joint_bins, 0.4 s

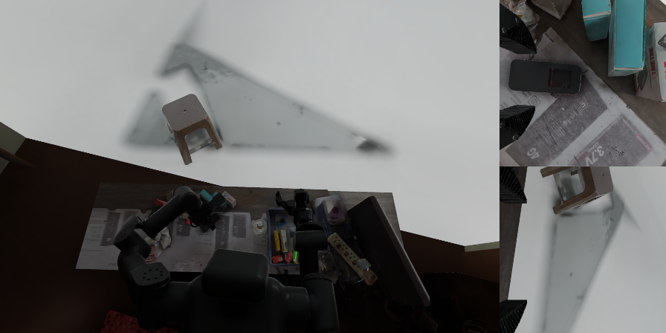R joints 12 -9 0 -126 -7 54 6, 478 -218 162, 80 14 -58, 16 -99 -2, 105. L joints -38 41 -53 -100 93 88 44, 321 193 72, 3 0 -100, -70 -72 -2, 64. Camera 72 -33 1373, 40 2 -92, 4 -100 0

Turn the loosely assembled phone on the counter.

128 128 128 128 128 128 128 255 111 120 107 145 116 130 109 152
